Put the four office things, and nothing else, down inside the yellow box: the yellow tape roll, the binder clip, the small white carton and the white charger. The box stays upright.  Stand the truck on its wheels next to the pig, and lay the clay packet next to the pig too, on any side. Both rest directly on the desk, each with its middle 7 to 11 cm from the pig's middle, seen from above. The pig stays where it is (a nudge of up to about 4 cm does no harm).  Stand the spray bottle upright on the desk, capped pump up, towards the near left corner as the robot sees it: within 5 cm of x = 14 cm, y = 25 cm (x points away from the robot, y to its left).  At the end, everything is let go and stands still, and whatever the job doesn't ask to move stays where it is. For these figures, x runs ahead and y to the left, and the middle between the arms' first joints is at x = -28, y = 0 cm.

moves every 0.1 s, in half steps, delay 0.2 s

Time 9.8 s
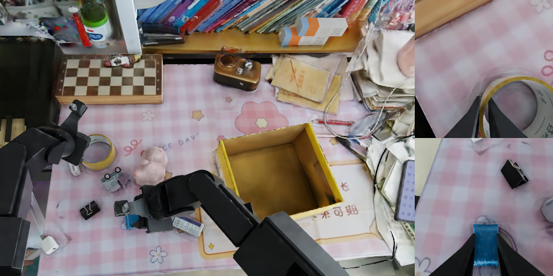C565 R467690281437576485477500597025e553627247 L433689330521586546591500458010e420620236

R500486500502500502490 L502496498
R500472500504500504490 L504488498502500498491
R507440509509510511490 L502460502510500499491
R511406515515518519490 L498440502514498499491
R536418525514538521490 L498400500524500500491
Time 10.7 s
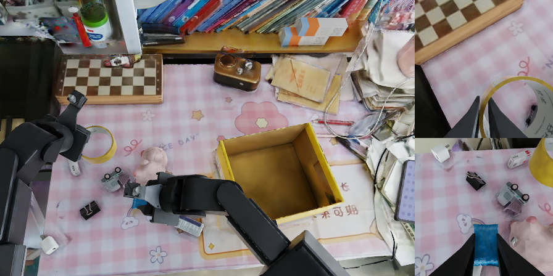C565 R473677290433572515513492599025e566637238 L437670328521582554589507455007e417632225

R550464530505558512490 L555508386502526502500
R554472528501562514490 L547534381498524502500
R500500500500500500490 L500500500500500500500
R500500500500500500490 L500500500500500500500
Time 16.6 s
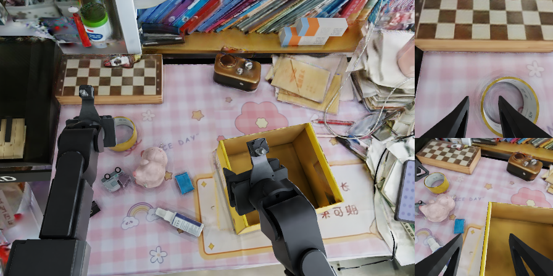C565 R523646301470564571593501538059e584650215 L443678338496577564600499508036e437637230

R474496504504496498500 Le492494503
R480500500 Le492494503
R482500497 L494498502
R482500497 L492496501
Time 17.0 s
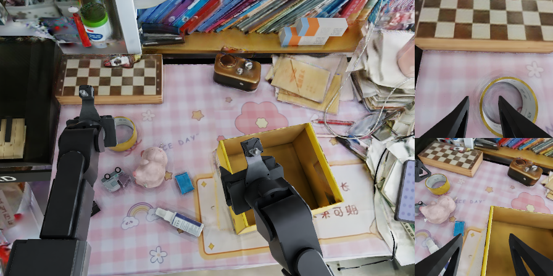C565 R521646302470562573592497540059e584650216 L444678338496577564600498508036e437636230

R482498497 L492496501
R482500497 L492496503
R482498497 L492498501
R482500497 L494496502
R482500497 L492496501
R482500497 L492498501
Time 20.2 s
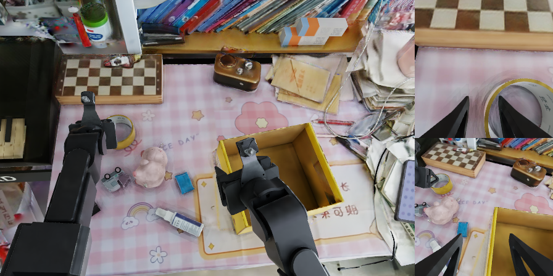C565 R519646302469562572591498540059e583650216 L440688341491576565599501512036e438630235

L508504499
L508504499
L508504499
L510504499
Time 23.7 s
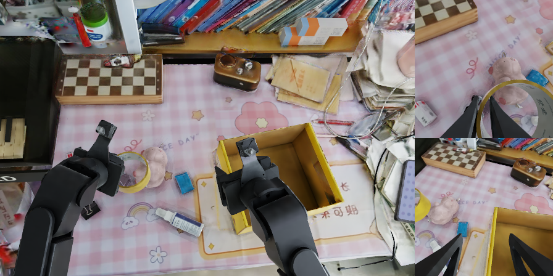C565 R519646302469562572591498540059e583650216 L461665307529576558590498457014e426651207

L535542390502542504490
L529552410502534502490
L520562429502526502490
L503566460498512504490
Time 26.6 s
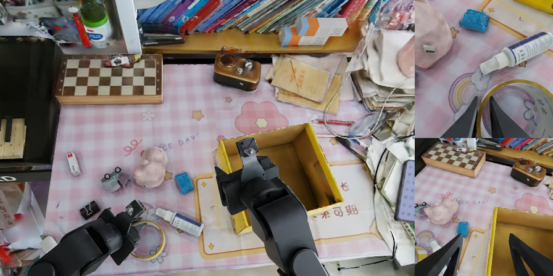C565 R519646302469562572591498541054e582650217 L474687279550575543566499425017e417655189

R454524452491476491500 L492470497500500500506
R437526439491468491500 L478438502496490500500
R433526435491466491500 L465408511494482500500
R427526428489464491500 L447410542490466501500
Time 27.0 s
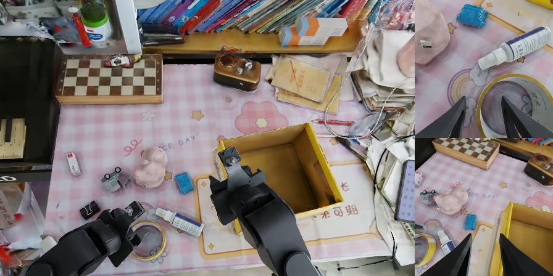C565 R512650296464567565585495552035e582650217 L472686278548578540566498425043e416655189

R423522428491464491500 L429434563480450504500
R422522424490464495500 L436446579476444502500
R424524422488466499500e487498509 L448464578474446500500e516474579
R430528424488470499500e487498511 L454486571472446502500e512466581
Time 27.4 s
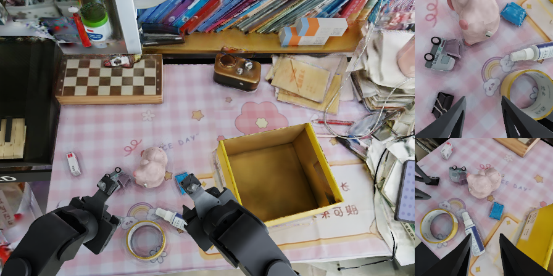C565 R499657283456576549570494571035e580650218 L457675283531587539585493448043e416653193

R432528426492470497500 L447494564469450506500
R431530430492470499500 L447496564466448499500
R431540432488472499500 L454496569465442491500
R449556454491480493500 L442496570460446495500
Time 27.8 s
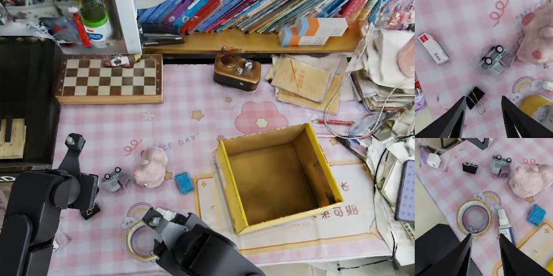C565 R484663269449579533552499585035e576650219 L444672296514595528599488490043e418646209

R464562475495484488500e480492521 L412502569458442499500
R477556486497488488500e486488523 L421514558462448497500
R484542497499490490500 L453526542467458487500
R488526497498494494500 L500544520480482494500
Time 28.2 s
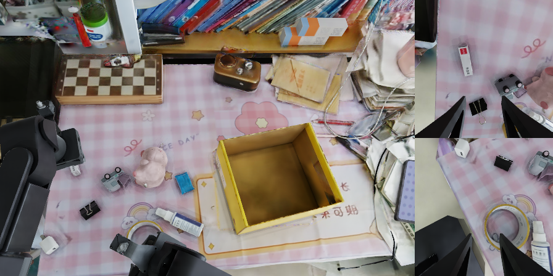C565 R474673260448583522539500592035e571651221 L431670310511599509594487533043e415627228

R488520495498496496500 L514556499489500507500
R494508498 L515546493495508508500e515496509
L519536493496506506500e513494509
L512516497498504504500
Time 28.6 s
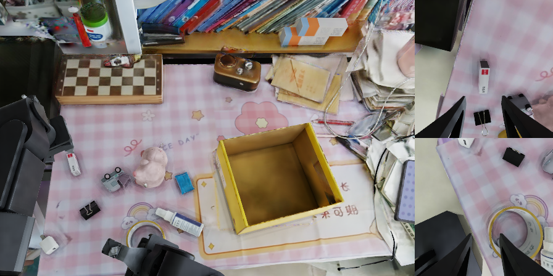C565 R472678259450585519535500594035e569650223 L426677315509600501589492545043e420617237

L514502503
L516498505
L516498503
L518498503
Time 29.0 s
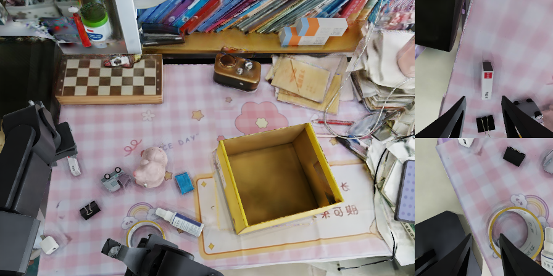C565 R472678259451585519535500594035e569650223 L426680314506600499590495543043e421617238

L516498503
L516498503
L516498503
L516498503
L516500503
L514500503
L516500503
L516498503
L516498503
L516498505
L516498503
L516498503
L516498505
L516498503
L516498503
L516498505
L516498503
L516498503
L516498505
L516498503
R498508502 L518504503
R496514504500498498500 L520512504502502500500
R493530508498496496500 L522530500500502502500
R489538511 L524546496500502504500
R489540509496498498500 L523548492498500506500
R492536505496498496500 L521542490
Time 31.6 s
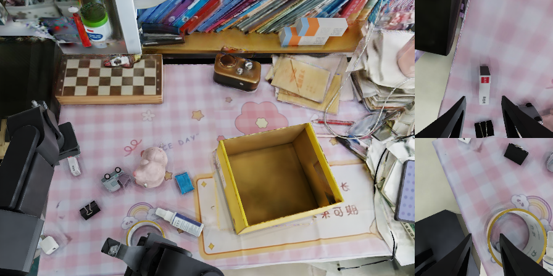C565 R471682260451585518533499594035e568649224 L427683315504600502590495543043e422617238

R492522505 L519528493
R490512503 L514520495498502502500
R494504500 L514510497
R494500500 L514506499
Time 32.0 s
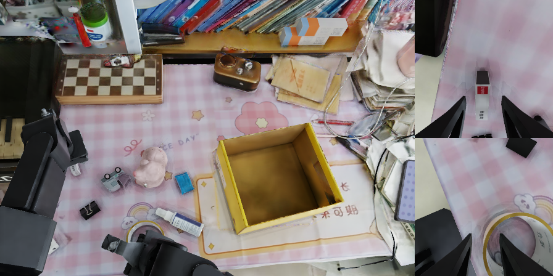C565 R470688262452586516532500595035e566649225 L428689314501600502590498543043e425618239

R494498498 L516504501
R494498498 L514504499
R494496498 L514502501
R494496498 L514500501
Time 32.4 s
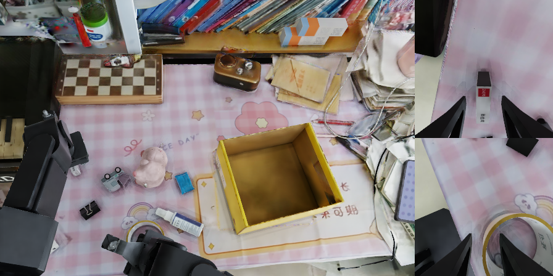C565 R470689262453587516532500595035e566649225 L428690314500600501590499543043e426618239

R494496498 L514500501
R494496498 L514500503
R494496498 L514502501
R494496500 L514500501
R496498500 L514500501
L514502501
L512504501
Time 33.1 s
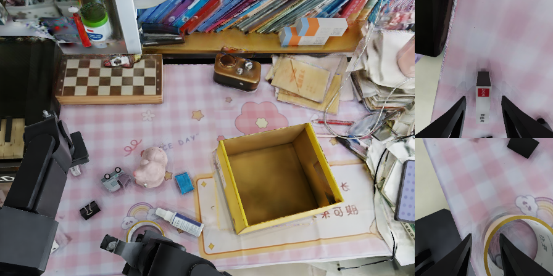C565 R469688262452586516532500595035e566649225 L428690314500600501590499543043e426618239

L512502501
L514500501
L514500501
L514500503
L514502501
L514500501
L514502501
L514502501
L514502501
L514502501
L514500501
L514500501
R500500500500498500465 L514500501500502498460
R500500500500498500465 L514502501500502498460
R502500500500500500479 L512502501498500498472
R502502498498500500492 L512502501498500498487
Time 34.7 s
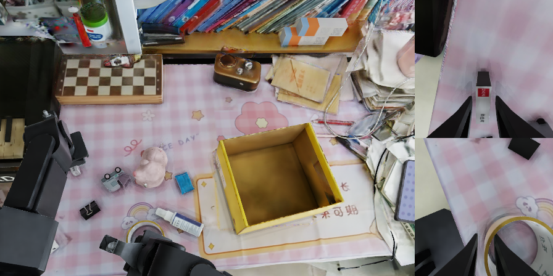C565 R469688262452586516531500595014e566649225 L428690314500600501590499543021e426618239

R502500498498500500492 L514502501500500498487
R500500498498500500492 L514502501500500498487
R500486498 L514492501
R500472498 L514484501
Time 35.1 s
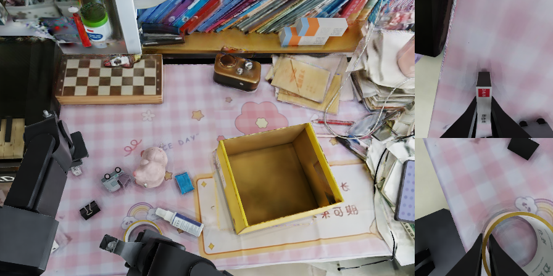C565 R469688262452586516531500595008e566649226 L428690314500600501590499543014e426618239

R500430500500502504492 L514458501
R500394502 L514432503
R520362524507504511492 L525424494508506501490
R549360544509512511492 L536432477508508501490
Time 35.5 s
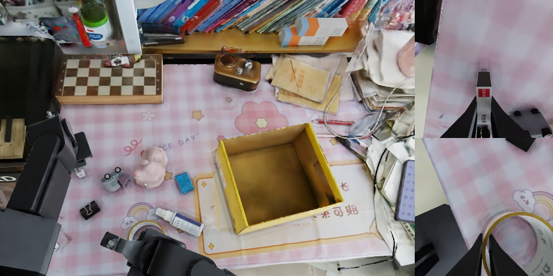C565 R471685262457589514533502594008e566648227 L432687312502600497590499544014e425620238

R583390561507518509492 L561458463506512500490
R609420569506522504492e594450525 L570470457506512500490e457478491
R621438574504526502492e602442524 L566470451506514504490
R622438576508522499492 L573470444506514502490
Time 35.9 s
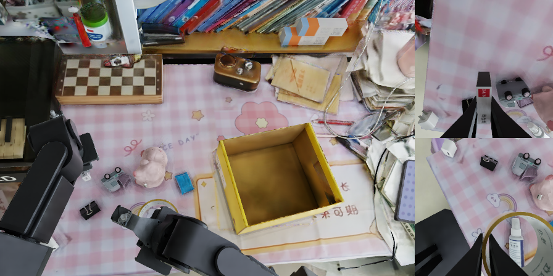C565 R481664271455587519542502591008e572643231 L440678305503600498591499542014e419623233

R611444565506522502492 L589472441506516498490
R609442567506524504492 L593474435504516498490
R615442569504524502492e582436504 L590476433502514498490e501476516
R619444574504526500492e580428508 L585472437502516498490
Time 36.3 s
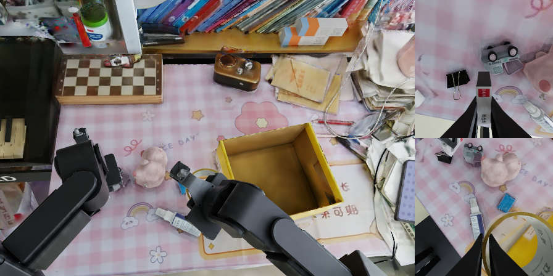C565 R503656286460587527557501582008e588633234 L453675293500600499593500538014e414619233

R628452578504526494492 L585468440504516498490
R623466574498528500492 L589474437504514498490
R628482578498530500492 L593482435502512496490
R634488583500532500492e551448494 L606486434501514490490
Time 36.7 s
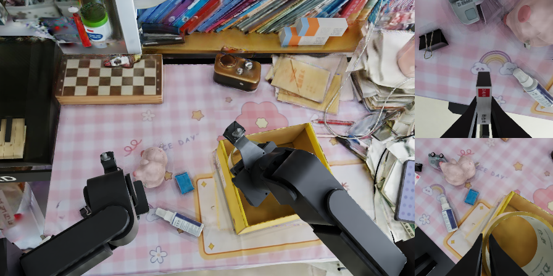C565 R526646302465587535571500570008e602621235 L468672277499600499594502534014e417617236

R610548561500528500492e539476485 L597514439499512490490
R585600539500520496492 L583542442499510490490e546542496
R544646503494510500492 L554568456495504492490e532556478
R525666484492508499492 L534568471495502492490
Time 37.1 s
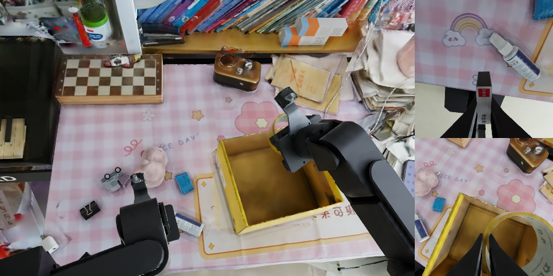C565 R543646316468583545581499558008e607617234 L483673269503600501596497529014e422619237

R512644481492506499492 L519556491500500500490
R495620482494502502492 L508548499501502508490
R497594492494498500492 L510528503503506508490
R503584492488496495492 L510516503502504504490
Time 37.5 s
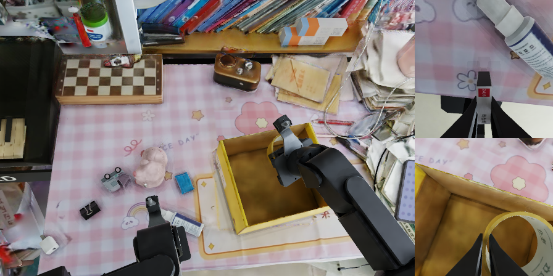C565 R548672317470583546584500555008e606623230 L488687262504600499596497526014e427629232

R506560496492498493492 L510504505
R502542494494500496492 L510502503e507492509
R500520496 L512500501e507492509
R498510496 L510496499
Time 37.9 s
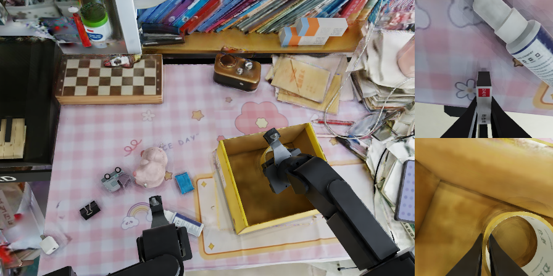C565 R548685316471586542583500557008e602626231 L488690263501600501597499525014e428630232

R496504496 L510496499
R496502496 L510496499
R496502496 L510496499
R496502496 L510496499
R496502496 L510496499
R496502496 L510496501
R496502496 L508496503
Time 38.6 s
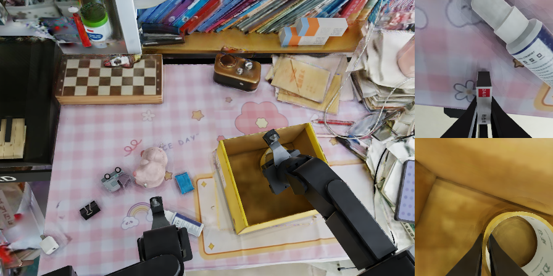C565 R548687316472586542583500556008e602627231 L488691263501600501597499524014e428630233

R496502498 L504496502
R496500498 L500496504
R496500498 L502496504
R496500500 L502496504
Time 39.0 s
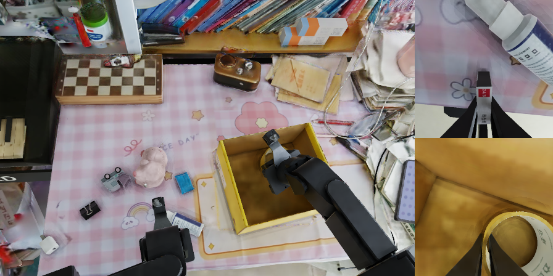C565 R548687316472587541583500556008e602627231 L489690263501600500597499524014e429630233

R496498500 L502496504
L502496504
R496500498 L502496504
L500496504
R496500500
R496498500
R496500498
R496500498
R496500500
R496498500
R496500498
R496500498
R496498500500498500522 L500500500500500500540
R496498500500498500522 L500500500500500500540
R496486498500500500517 L500490500504500500540
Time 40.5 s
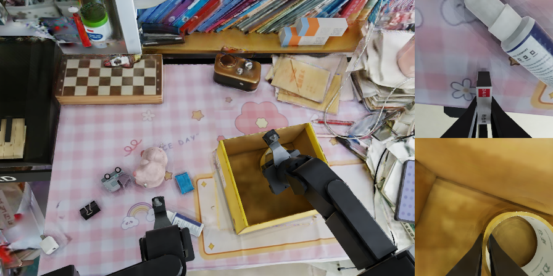C565 R548687316472587541583500556009e602627231 L489690263501600501597499524017e429630233

R498474500 L500482500508500499524
R494434502 L498456504519500493510
R492392503506496504500 L494436504527500490500
R484352505508498505500 L467428515525494492500
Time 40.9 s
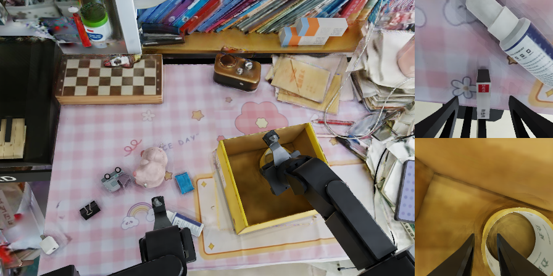C565 R548687314474588539583500556028e602626231 L490688263502600503597498525063e428629233

R490336501506504500500 L438434527519486493500
R448360472500504500500 L416446546512480497500
R414390445494506498500 L410464545502478498500
R386432423488504497500 L404478549498474502500
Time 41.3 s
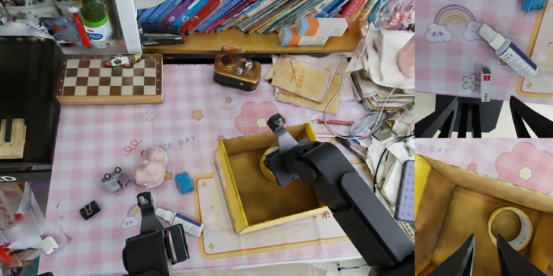C565 R546666312477590536585501552028e604622233 L484675266506598517595489529064e421626232

R360454415486502497500 L400484548494474502500
R364470413486500497500e434482553 L396492550492472503500
R382474420488502497500e448428572 L390492551492470505500
R400472424487504491500 L394496550492472505500
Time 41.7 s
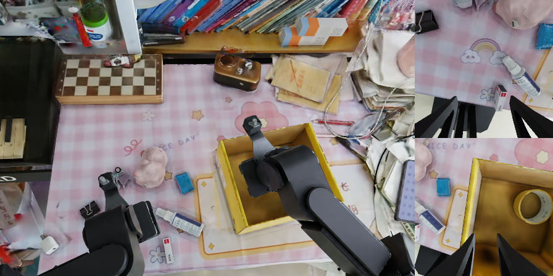C565 R528656298486596525591503541028e595622239 L469670274505599516590488542064e412621230

R400474422485504487500 L394500550492472503500
R379494410478502494500e393430566 L405514541488474503500
R381504410478502496500 L413524533486478503500e484474505
R408544425480506498500 L442534520488484503500e494482506
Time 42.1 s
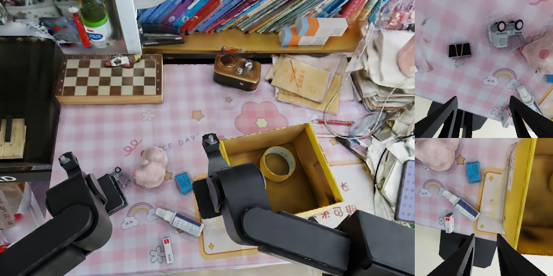C565 R509654284493599512596503529028e582608252 L453669284502599510583493555064e406616230

R427580438480506500500 L451534514493490508500
R463606463480512500500e459562481 L474536498492496505500
R486612477482512503500e482560476 L484530495492496503500
R504584502496506496500 L488520495
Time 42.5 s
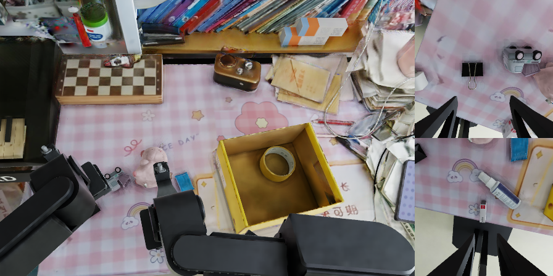C565 R488665268491600498596509526028e563610256 L444674288501600503578497563064e405613231

R506572498501502490500 L492514493
R500550496503498492500 L499512492
R500534494500498494500e486498503 L500510494
R506520500e494490506 L498510494
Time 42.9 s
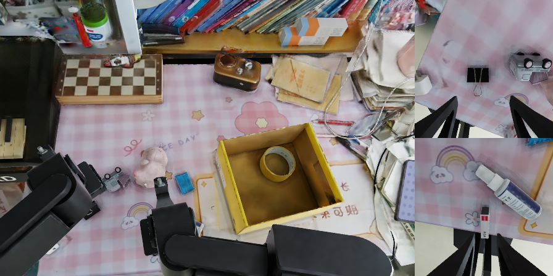C565 R489677268494600499597506525028e560617253 L442675289501600502577498564064e405613231

R508508503 L498510494
R501494512 L499510492
R501496510 L498510494
R501498508 L498510494
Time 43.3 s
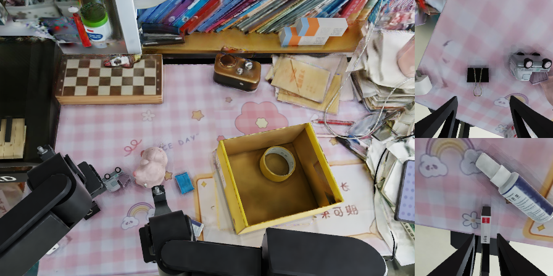C565 R489682266496600498597504526028e559617253 L442675289501600502577498564064e405613231

R501498508 L499512492
R501498508 L499512492
R501498508 L498510494
R502498506 L498510494
L498510494
L498510494
L498510494
